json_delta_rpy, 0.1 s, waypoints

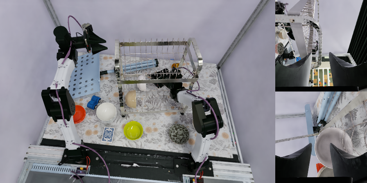R 493 -49 138, 73 60 -32, -15 -31 -94, 43. L 459 204 412, 26 -97 3, 2 4 100, 38. Camera -123 6 954, 52 2 -85, 8 -100 2

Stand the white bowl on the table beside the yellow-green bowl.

{"right": {"position": {"x": -0.7, "y": 13.6, "z": 6.3}, "rotation": {"roll": 4.3, "pitch": 2.8, "yaw": 5.2}, "grip": 0.50}, "left": {"position": {"x": -5.5, "y": -0.3, "z": 5.0}, "rotation": {"roll": 0.4, "pitch": -0.9, "yaw": -0.8}, "grip": 0.44}}
